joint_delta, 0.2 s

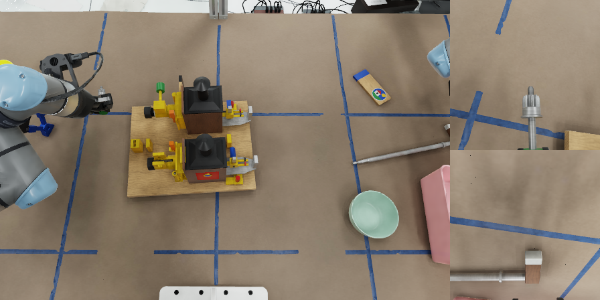R joints 72 -51 45 -119 127 -21, 570 -700 87, -64 -14 -75, 20 -98 2, 41. L joints -43 -110 -95 -118 -102 -76, 568 311 89, 37 -7 -93, 19 -97 15, 22. Camera 187 -18 796, 35 -1 -94, 0 -100 1

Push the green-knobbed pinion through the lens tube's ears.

R500500500500500500501 L546599372434512444478
